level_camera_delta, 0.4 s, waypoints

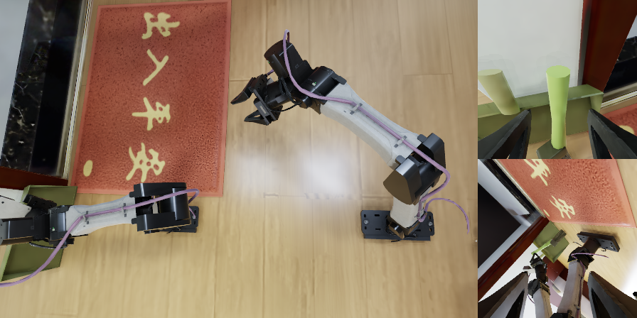R -87 739 279, -83 55 -12, 50 63 -60, 53. L -683 744 22, -86 44 25, 32 10 94, 51. Camera 1001, -13 97 20, 99 13 0

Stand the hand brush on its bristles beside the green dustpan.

R500500500500500500501 L523497497500503497501
